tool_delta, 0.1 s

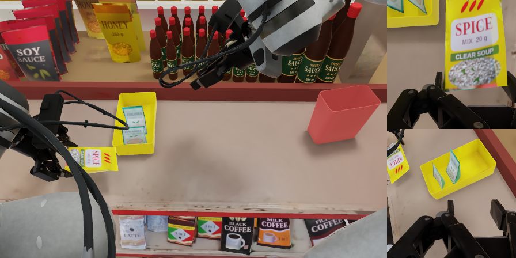R 5 490 549, -69 71 12, 35 19 92, 50. L -323 636 409, 36 92 13, 6 12 -99, 76. Camera 716, -1 78 63, 100 2 0

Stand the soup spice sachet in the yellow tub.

R531495511507495510499 L521473490511511496459
